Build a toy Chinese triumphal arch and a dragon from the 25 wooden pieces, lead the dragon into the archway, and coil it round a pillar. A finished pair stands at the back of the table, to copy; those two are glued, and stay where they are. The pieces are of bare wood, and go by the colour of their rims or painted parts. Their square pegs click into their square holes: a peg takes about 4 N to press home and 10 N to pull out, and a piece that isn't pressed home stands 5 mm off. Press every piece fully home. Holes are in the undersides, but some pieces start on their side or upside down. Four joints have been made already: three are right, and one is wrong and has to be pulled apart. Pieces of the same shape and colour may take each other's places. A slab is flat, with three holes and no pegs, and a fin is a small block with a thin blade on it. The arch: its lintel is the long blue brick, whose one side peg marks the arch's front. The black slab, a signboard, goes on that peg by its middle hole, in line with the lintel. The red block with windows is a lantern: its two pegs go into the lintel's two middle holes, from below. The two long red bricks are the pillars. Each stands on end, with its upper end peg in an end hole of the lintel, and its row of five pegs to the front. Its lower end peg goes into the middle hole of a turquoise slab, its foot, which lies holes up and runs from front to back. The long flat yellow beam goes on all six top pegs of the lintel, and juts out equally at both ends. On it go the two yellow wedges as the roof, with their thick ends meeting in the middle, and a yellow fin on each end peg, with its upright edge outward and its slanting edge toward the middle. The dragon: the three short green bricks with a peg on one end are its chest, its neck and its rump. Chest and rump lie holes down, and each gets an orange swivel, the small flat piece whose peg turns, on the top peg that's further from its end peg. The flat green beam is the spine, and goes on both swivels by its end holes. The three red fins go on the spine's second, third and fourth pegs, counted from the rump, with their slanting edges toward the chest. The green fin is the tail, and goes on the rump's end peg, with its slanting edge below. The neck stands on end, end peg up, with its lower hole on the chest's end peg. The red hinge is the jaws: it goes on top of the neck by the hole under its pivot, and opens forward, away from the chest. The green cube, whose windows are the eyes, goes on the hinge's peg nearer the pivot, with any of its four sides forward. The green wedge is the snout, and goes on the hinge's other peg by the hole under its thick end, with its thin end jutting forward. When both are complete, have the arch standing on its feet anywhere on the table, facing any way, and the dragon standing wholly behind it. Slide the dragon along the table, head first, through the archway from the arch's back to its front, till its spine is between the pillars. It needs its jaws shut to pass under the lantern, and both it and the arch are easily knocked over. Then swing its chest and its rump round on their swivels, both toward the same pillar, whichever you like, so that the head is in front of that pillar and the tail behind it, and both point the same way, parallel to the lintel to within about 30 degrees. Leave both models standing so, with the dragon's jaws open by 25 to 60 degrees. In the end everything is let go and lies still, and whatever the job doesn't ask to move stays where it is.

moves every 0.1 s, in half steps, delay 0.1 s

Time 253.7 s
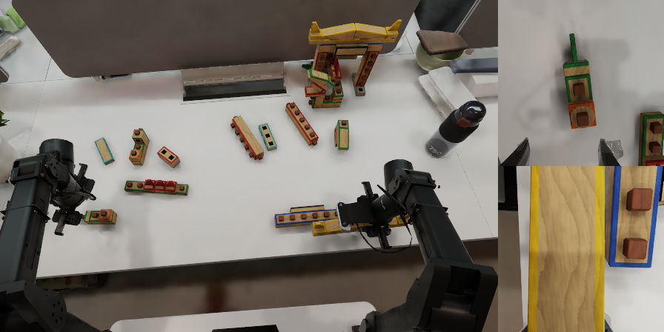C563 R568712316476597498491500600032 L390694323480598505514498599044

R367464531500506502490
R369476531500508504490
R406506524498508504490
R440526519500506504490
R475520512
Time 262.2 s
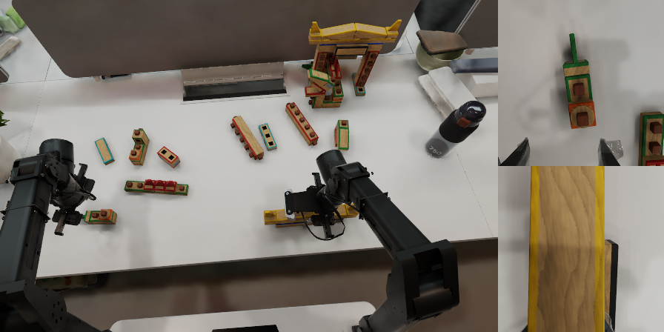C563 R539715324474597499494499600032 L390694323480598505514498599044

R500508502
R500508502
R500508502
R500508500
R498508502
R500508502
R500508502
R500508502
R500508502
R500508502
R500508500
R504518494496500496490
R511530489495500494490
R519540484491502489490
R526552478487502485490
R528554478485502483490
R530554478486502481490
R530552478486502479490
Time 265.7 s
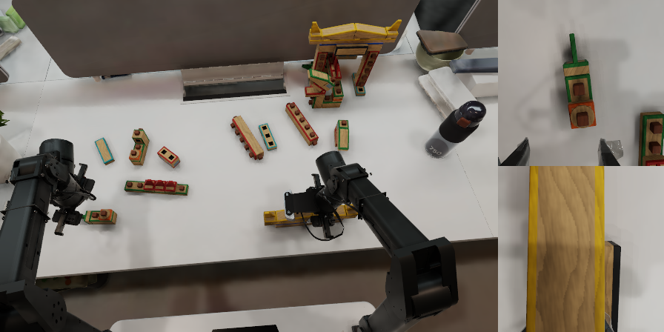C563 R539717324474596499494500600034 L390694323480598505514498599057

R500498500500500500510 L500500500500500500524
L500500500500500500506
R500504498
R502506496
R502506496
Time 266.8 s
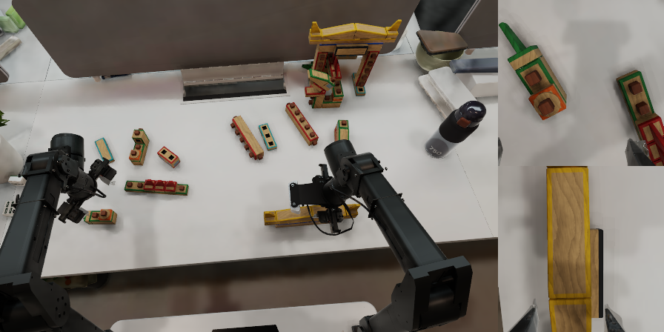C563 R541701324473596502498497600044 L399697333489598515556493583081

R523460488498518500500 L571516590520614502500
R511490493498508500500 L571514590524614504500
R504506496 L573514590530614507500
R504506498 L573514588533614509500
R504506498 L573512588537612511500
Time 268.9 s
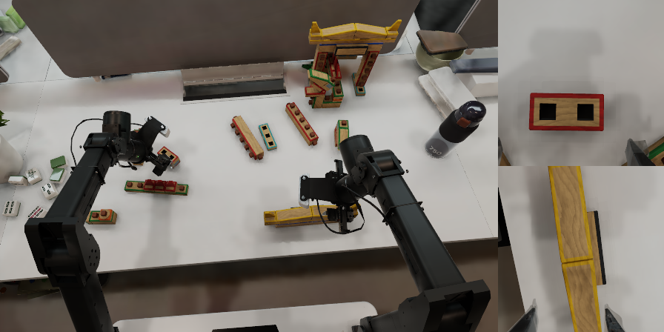C563 R545694322474596505508497600044 L431709370530587539579500439081

hold
hold
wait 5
L507524509
L513548517
L516560521
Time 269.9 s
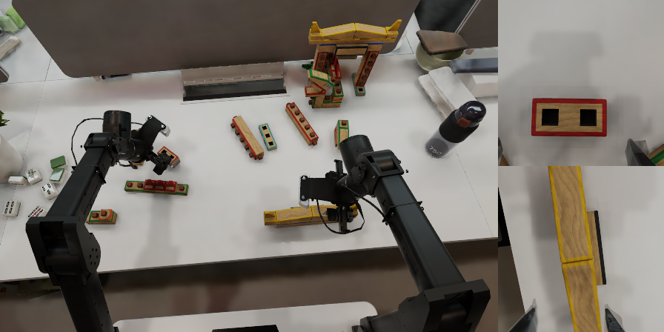C563 R545694322474596505508497600044 L431711371530586540579501439081

L516560519
L509534513
L502512504
hold
hold
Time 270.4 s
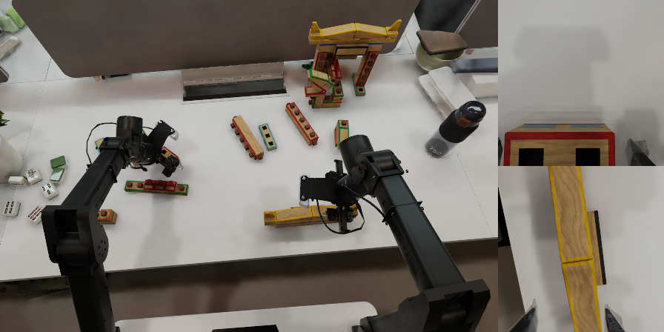C563 R545694322474596505508497600044 L435720374531586539578500438081

hold
R500500500500500500506 L498500500502500502471
R500500500500500500506 L498500500502500502471
L498498500502500502483
L498496500500500502489
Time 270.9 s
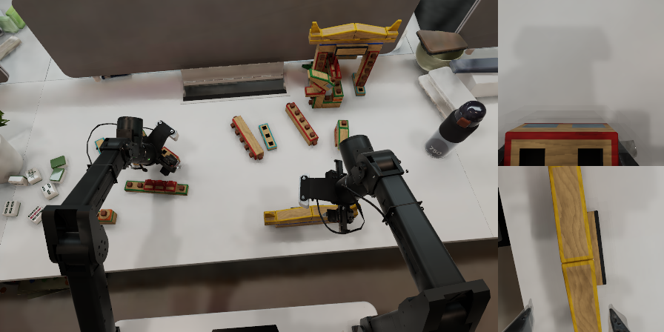C563 R545694322474596505508497600050 L434720374531586540579500438063

L500496500500500502489
L500496500500500502489
R490490499507510511500 L518478504503496492490
R480480498514520521500 L534458507503492484490
R456456500524532548500 L583448513507482460490
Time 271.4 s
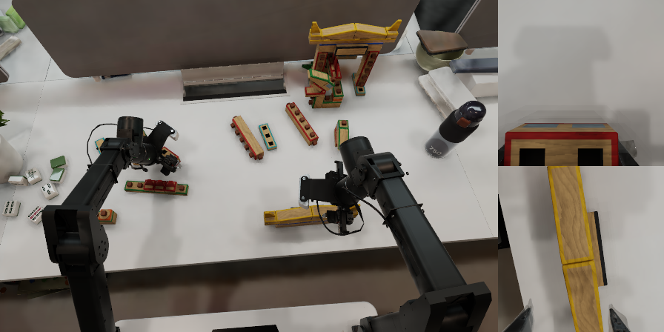C563 R544693322470595510513494599050 L436719374532586540581498441063

R440440501531540567500 L625446519511474441490
R430430502529538579500 L650450507504474426490
R427426506527530583500 L651448497499476422490
R431428504521518580500 L642436480493482421490
R438428503520508576500 L637430469489486421490
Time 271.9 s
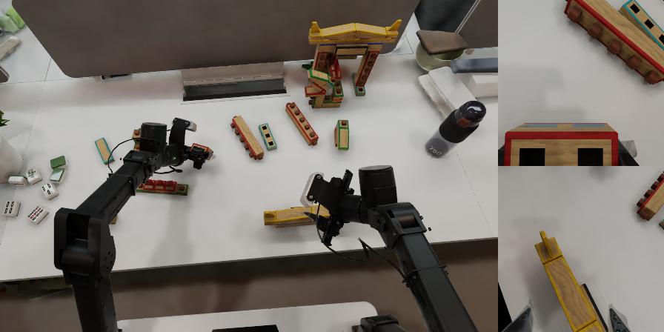C563 R532683320435566538543490590050 L464711374558565549581461456063

R442434503515498565500 L629426449480496422490
R446440503513492557500 L622426436476502424490
R451464506509492539500 L609426419472510429490
R455484508508494527500 L600424408469516433490
R473492508505496514500 L587426393467522439490
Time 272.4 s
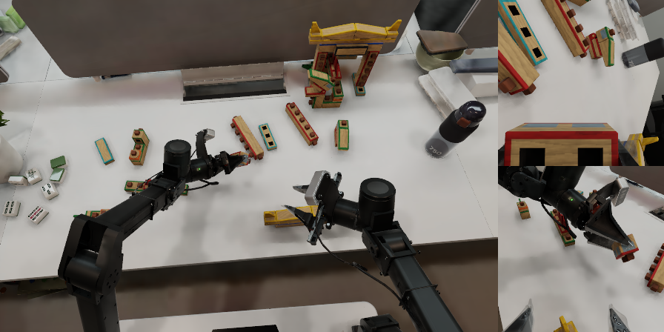C563 R519674321414529542545502590050 L495698357587530539542413473063

R490490505503500506500 L578428384465528445490
R496486502 L564432383464530453490
R498490502 L552438384463532459490
R498490502 L532452410472526470490
R498490502 L520464433482520478490
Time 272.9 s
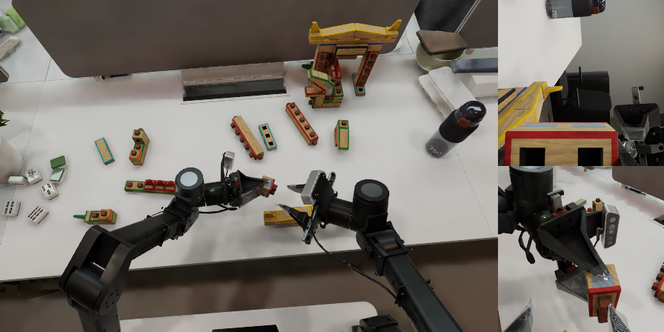C563 R518674322413527542544503590050 L510687330599505512506400497063

R498490502 L507476468493508489490
R500490502 L501482488501504494490
R500490502 L500488498
R500492502 L498492500
R500492502 L498492500
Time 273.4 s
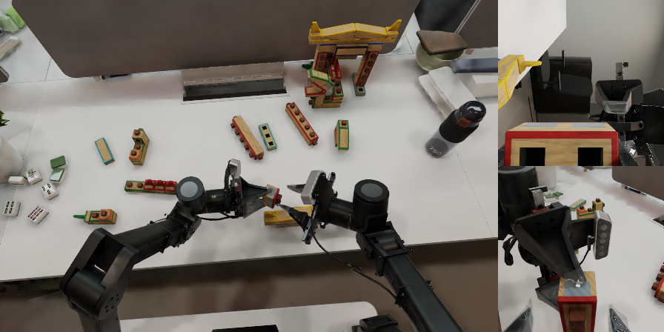C563 R517674322413527542544503590050 L511684326600501508501400501063

R500492502 L500494500
R500492502 L500494502
R500492502 L500494502
R500494502 L498494500
R500496502 L500494500
L500494500
L500494502
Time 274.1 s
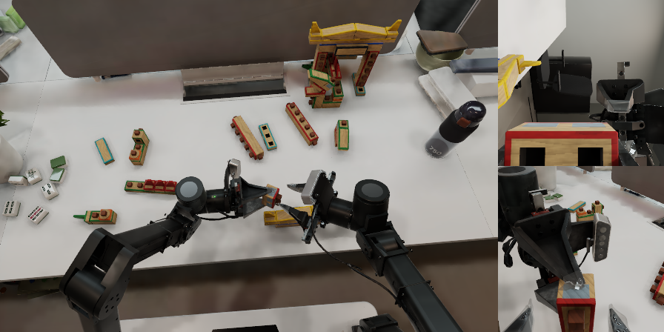C563 R517674322413527542544502590050 L511684326600501508501400501063

L498494502
L500494500
L500494500
L500494500
R487512507 L500494500
R475526512500498502500 L500494500
R467538515 L500496500
R466542517 L500496500
R468536517
R473532516
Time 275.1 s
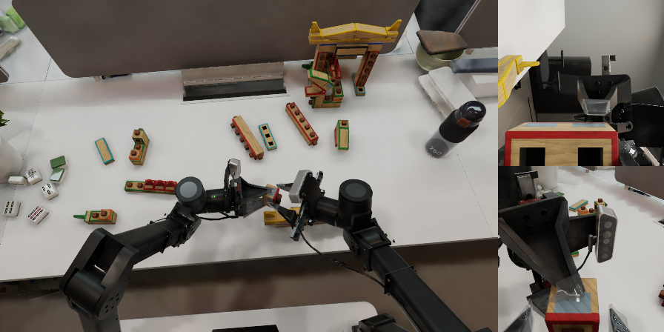C563 R510681325413526541543503590050 L511684326600500508500400500063

R483518509
R494508503
hold
R500506500
R500506498
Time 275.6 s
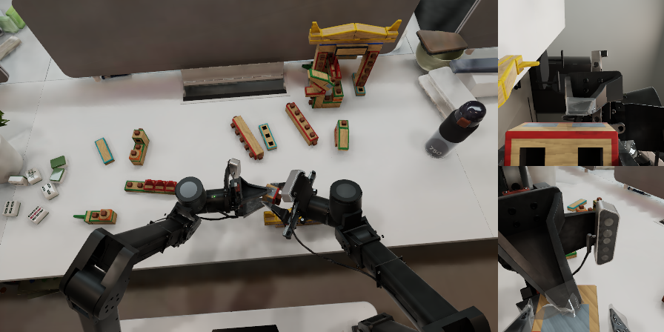C563 R508683327413525542544502590050 L511684326600500508500400500063

R500504498
R500504498
R500506498
R500506498
R500504498
R500504498
R500506498
R500506498
R500504498498498500470
R500504498498498500470
R500504498498498500482
R500504498498500500489
R498504496498500500489
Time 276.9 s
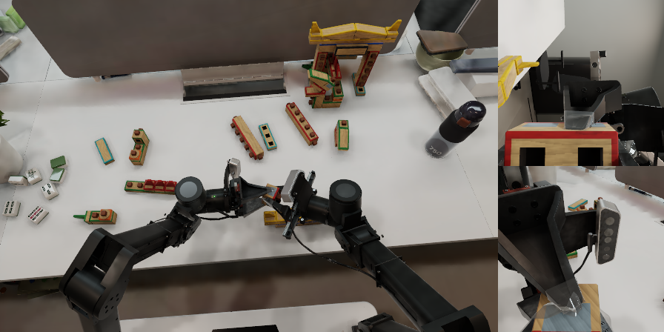C563 R508683327413525541543502590031 L511684326600500509500400500063

R498504498498500500489
R500504498
R502504498
R502504500
R502504500
R500504498
R500504498
R502504498
R502504498
R500504498
R500504498
R502504498
R502504498
R500504498
R500504498 L500500500500500500514
R502504498 L500500500500500500514
R502504498 L500500500498500500510
R500506498 L500502500
R500504498
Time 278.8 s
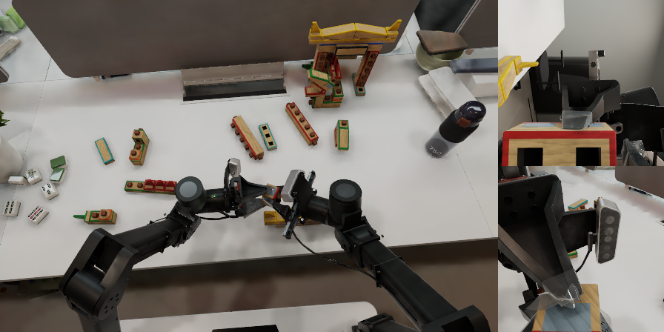C563 R508683327413525541543503590031 L511683326600500508500400499075

R502504500
R502504498
R506504504484506501490 L468502503500496502500
R509504511468512503490 L435504505502494504500
R518512522437526505490 L407494530513482513500
R528522528415538507490 L403488550520472520500
R533540533399550508490 L439496537515480515500
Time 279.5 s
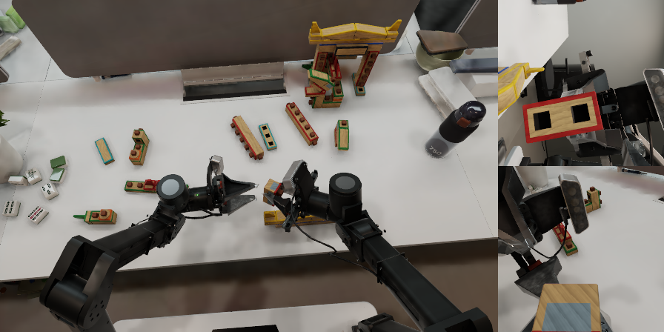C563 R511683331417536543554531578031 L496680331598504518506401491076

R536550531395554509490 L477514514503490508500
R536554531397560507490 L500518500
R536554531399564506490 L500512500
R536556529403568504490 L500510502
R536558527403570504490 L500510502
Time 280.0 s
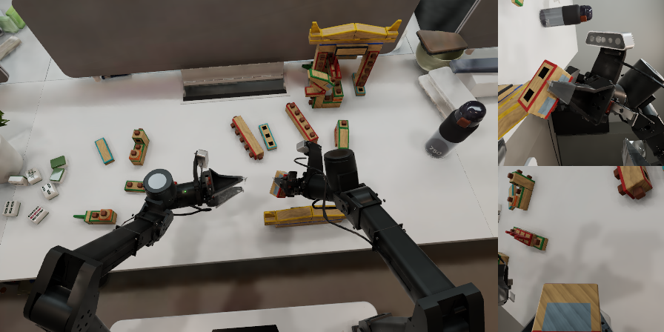C563 R518693340435565539572570503031 L493680332597507522509401489076

R538560527408576500490 L498510502
R540560525410578496490 L498510502
R540562525414582491490 L500508502
R538564523415584487490 L500508502
R540572521419586483490 L500508502
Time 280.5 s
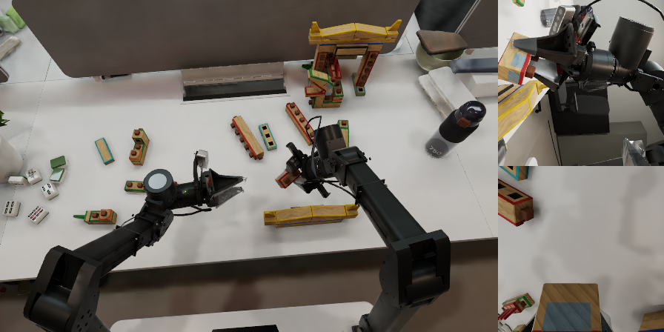C563 R525704350455586523553547429031 L493680332597507522509401489076

R543580520421588479490 L498506502
R535578509439570481490 L498506502
R526570498455550484490 L500508502
R515538493477526490490 L500506502
R509514491488510495490 L500506502
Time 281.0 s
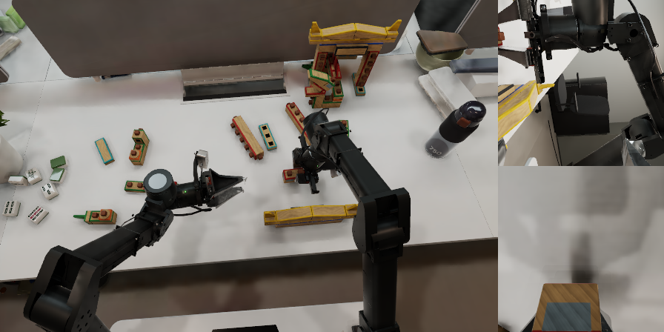C563 R532722357474596500507502400031 L493680333597507522509401490076

R505500488494502498490 L500506502
R503500488 L498506502
R503502488 L500506502
R505502488 L500506502
R505502488 L498506502
R503502488 L500506502
R503502488 L500506502
R505502488 L500506502
R505502488 L500506502
R503502488 L500506502
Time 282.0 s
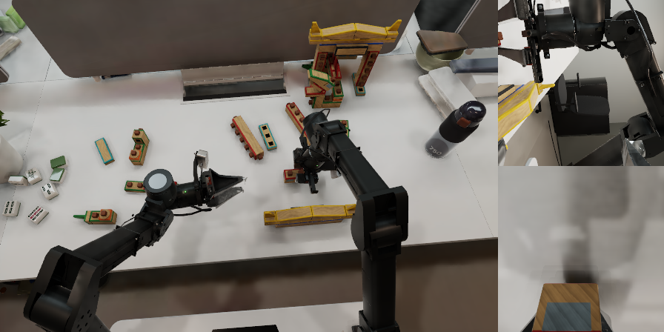C563 R532721357474597500506501400031 L493681333597507522510401490076

R503502490 L500504500
R503502492
R503502492
R503502492
R503502492
R502502494
R502502496
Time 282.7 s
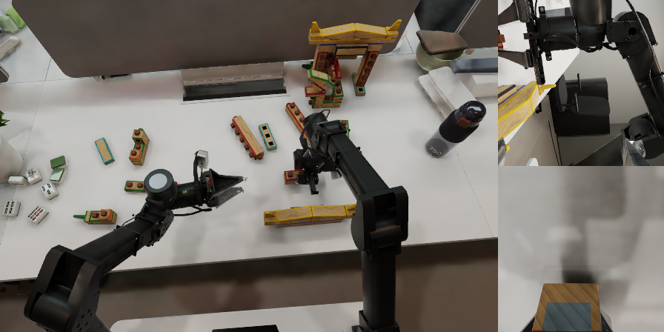C563 R532721356474597498506500400031 L493681333597507522510401490076

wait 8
R500510500
R500520500500502498490
R500518502
R500514504
R498508504
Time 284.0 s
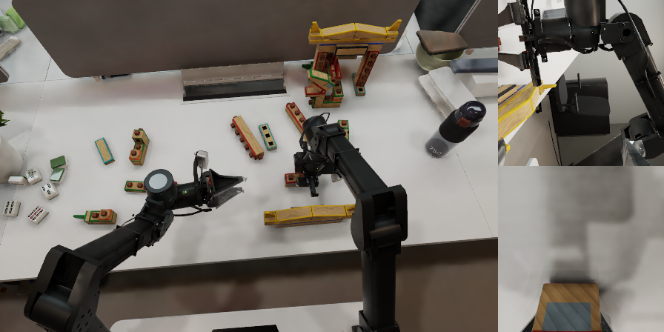C563 R533724355476597498505499400031 L493681333597508522510401490076

R498506502
R498504502
R498502502
R498502504
R498502502
hold
R498502502
R498502504
R498502504
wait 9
R500500500500500500514 L500500500502500500474
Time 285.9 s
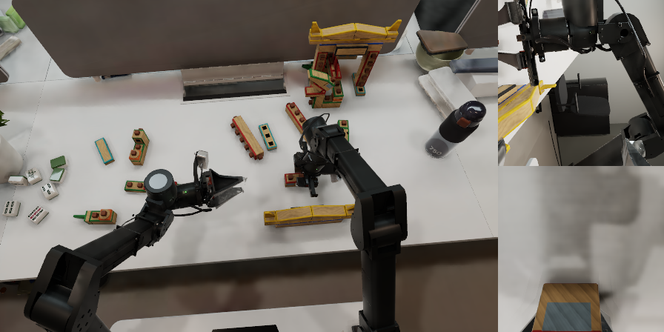C563 R533725355475597498505499400031 L493681333597508522510401490076

R500500500500500500514 L500500500500500500474
R500500498500500500511 L500500500500500500485
R502496496
R502496496
R502496496
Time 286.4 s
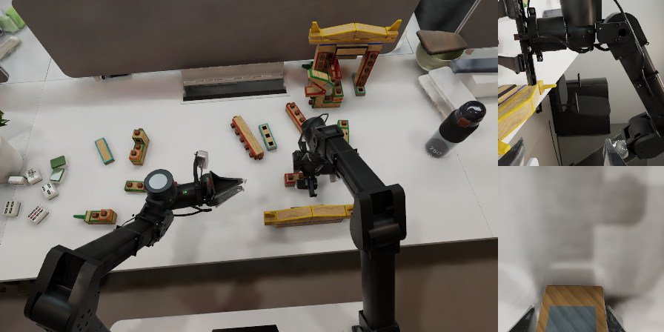C563 R532726356475597499505500400045 L493681333597508522510401490051

R504496494
R510464495 L477506510505492506500
R516432495 L456512520509482513500
R527384488504492500500 L416520541518468528500
R536352481510482499500 L391528553523460538500
R538354473514476499500 L373538560522458550500
R537370469514474499500 L371542557519460558500
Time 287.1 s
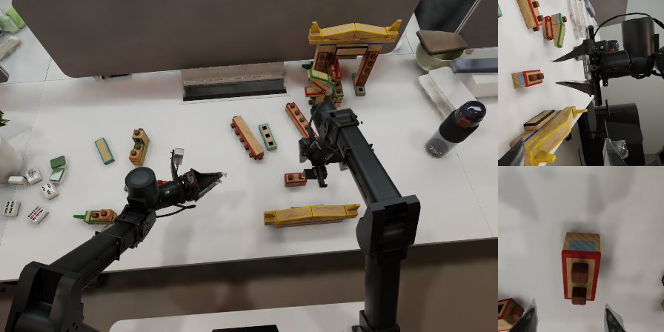C563 R536705356475597503511506401045 L476685341587521544531406484051

R526426474506482499500 L369540557517466566500
R514470481500490498500 L369536557514472569500
R507494489 L367538555506478573500
R505496492 L367540553500484574500
R503496492 L365546551491490578500
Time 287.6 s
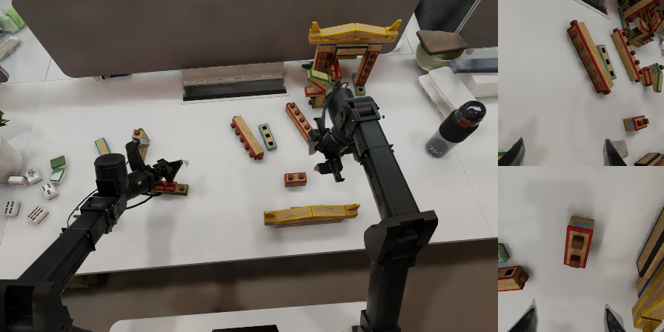C563 R540692353475597505520511403045 L442694356549556567581442490051

R503496492 L366548547485496577500
R503496492 L366544547478502576500
R505496492 L366544545472508574500
R505496492 L399550536473508556500
R505496492 L430556526477508538500
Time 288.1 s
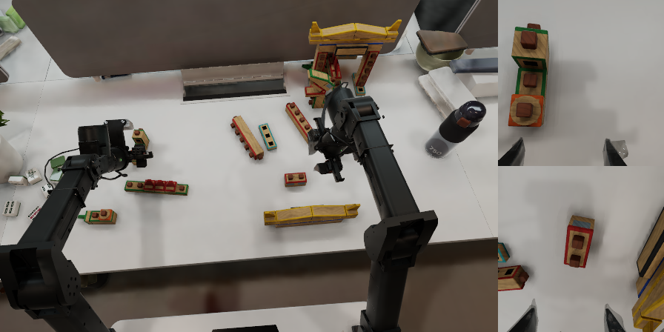C563 R540692353475597505520511403045 L412704369509583556600493494051

R505496492 L469536513486506519500
R505496492 L488510503495502508500
R502496494 L496496500
R502496496 L498494502
L498494502
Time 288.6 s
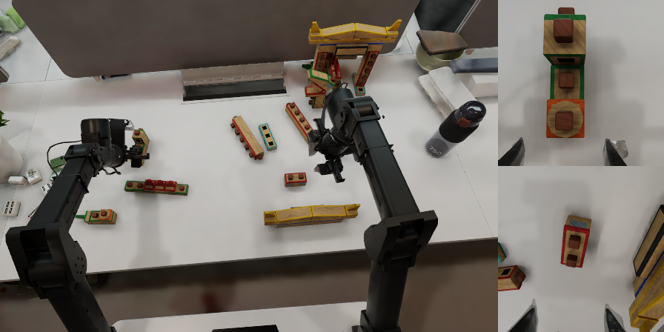C563 R540692353475597504521510403045 L408709370504587550600501492051

R500496500 L498494502
L498494502
R502496498 L498494502
hold
hold
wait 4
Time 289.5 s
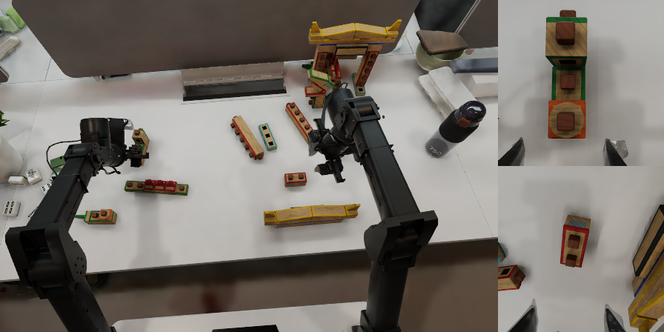C563 R540692352475597504521510403045 L408709371504586550600501492051

hold
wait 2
L501522510
L502546522
L501560530
L503564530
